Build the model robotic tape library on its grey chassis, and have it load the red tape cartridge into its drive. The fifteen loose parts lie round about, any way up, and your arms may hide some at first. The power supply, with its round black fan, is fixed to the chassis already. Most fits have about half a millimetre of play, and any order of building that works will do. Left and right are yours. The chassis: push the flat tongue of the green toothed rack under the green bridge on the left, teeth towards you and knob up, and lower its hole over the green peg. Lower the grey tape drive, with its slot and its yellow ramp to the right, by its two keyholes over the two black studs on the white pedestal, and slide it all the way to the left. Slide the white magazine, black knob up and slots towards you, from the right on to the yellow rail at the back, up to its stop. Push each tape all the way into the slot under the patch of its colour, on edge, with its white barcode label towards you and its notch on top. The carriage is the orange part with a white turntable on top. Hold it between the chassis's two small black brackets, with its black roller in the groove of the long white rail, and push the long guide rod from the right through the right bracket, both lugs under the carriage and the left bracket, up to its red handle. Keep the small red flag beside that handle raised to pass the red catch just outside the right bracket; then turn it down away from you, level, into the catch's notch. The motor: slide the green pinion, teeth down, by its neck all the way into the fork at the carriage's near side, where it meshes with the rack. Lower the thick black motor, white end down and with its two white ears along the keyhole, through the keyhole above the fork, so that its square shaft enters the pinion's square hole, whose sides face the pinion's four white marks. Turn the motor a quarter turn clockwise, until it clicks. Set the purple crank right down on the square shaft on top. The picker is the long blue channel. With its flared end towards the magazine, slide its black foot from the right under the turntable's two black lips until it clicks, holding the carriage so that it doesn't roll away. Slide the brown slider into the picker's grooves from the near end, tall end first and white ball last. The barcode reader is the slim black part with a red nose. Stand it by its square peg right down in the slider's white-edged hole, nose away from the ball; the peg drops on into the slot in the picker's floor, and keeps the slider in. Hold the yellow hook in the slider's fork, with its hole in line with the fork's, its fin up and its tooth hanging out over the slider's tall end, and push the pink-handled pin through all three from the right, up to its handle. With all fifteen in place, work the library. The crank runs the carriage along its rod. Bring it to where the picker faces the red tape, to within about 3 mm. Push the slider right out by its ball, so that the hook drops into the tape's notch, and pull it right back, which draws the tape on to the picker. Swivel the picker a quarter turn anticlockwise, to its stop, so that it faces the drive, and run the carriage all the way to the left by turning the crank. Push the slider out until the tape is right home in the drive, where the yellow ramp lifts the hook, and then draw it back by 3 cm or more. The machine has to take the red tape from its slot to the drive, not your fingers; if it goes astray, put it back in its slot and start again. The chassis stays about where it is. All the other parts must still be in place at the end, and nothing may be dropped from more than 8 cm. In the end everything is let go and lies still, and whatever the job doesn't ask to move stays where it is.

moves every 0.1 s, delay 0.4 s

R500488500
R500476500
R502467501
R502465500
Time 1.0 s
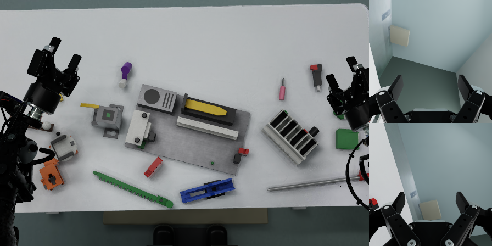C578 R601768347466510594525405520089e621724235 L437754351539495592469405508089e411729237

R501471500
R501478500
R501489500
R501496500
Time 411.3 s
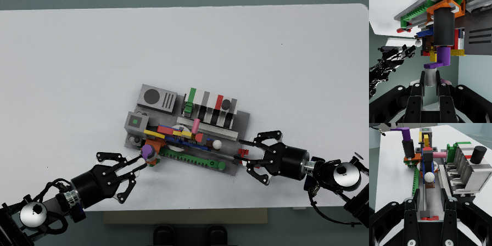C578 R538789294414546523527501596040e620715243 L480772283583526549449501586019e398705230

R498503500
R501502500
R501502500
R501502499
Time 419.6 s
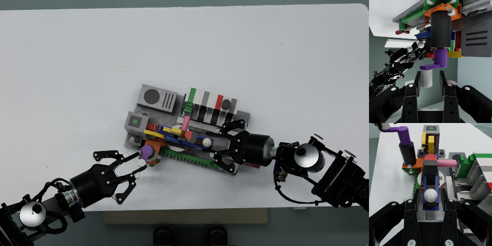C578 R519792298416550519522501597041e609718253 L479772283582527550448501586034e398705230

R514492497 L488495491
R516491498 L484497492
R509494500 L490499495
R507495500 L492499497
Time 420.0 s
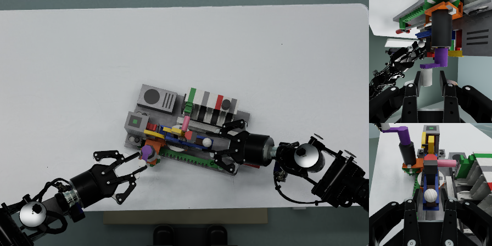C578 R520792298415550518522501598041e610717252 L479771282583526549449501586034e397704229

R507495499 L493498496
R507495500 L492498496
R506496500 L492498496
R506495500 L492499496e497500490
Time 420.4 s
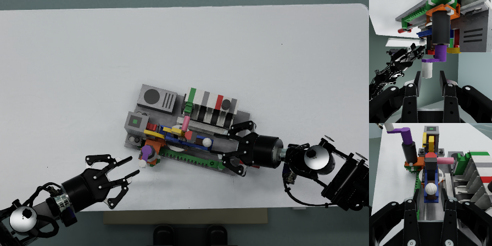C578 R524789296416550519522502597041e613715250 L475770280583526549449501586034e396702226

R507495500 L493499496e497501490
R506495500 L493501495
R503497501 L496501497
hold
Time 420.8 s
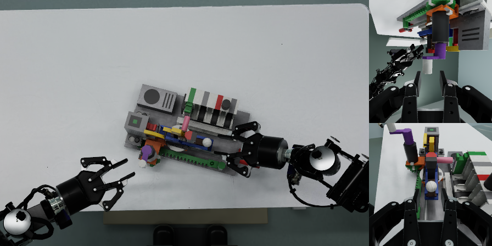C578 R527788296416550519522501597041e615713249 L472769279583526549449501586034e395700224

hold
hold
R509496499502499498500 L488498501500498502500
R518493497504498495500 L478495503499496505500
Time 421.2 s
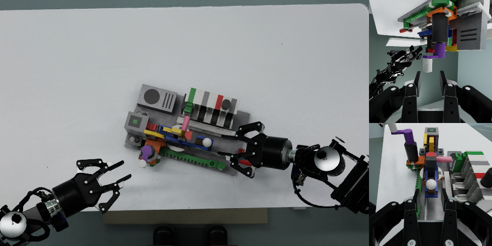C578 R529787296416550519522501597041e617712248 L470769278583526549449501586034e394700221

R533488496506497491500 L463492506498492508500
R543484495507497488500 L453489507497489510500
R550482494509497486500 L451489507497489511500
R551480493510496486500 L455488506498491510500
R552480494509496486500 L462490506499492508500
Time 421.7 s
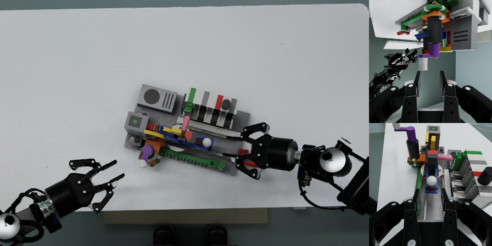C578 R536784294419555518519495598041e620707245 L463767278579532553444499583034e393695217

R553480494509497485500 L469492505499493507500
R551480494509497486500 L478494503499495505500
R548481494509497487500 L484494503500496503500
R542483495508498489500 L492497501
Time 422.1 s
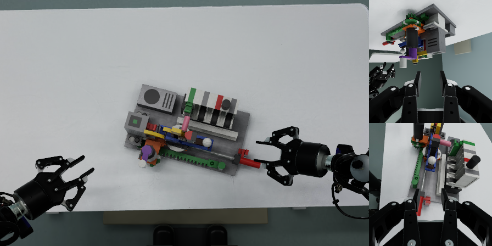C578 R556777290430568520509480598041e628695234 L445764281565544561434494575034e393685208

R537484496507498490500 L498499501
R530487497506498492500
R525489498505498493500
R518492497503499495500
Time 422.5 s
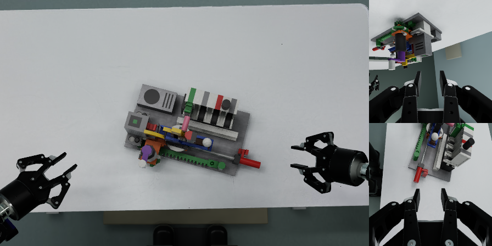C578 R576770287443578525499468595041e632686221 L438762282559548564430491571034e393682204

R513493499503500497500
R507497499
R502499500
hold
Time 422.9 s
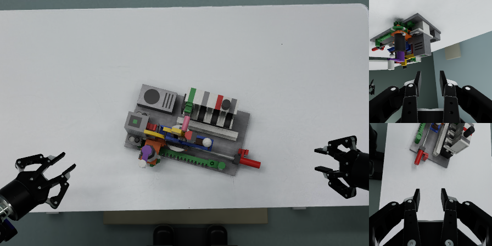C578 R587766286451582529493463593041e634683213 L438762282559548564430491571034e393682203

hold
hold
hold
hold
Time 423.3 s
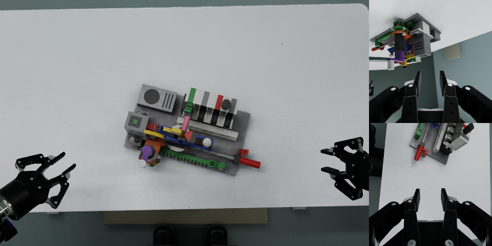C578 R588765285452582530492462592041e634683211 L438762282559548564430491571034e393682203

hold
hold
hold
hold
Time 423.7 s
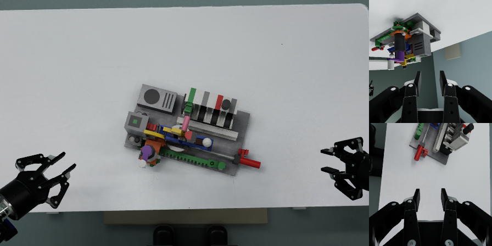C578 R588765285452582530492462592041e634683211 L438762282559548564430491571034e393682203

hold
hold
hold
hold
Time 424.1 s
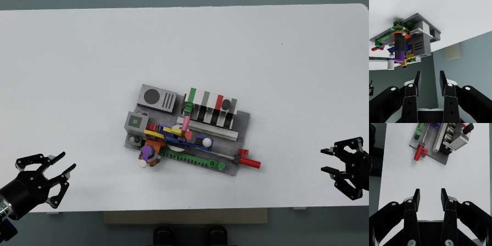C578 R588765285452582530492462592041e634683211 L438762282559548564430491571034e393682203

done
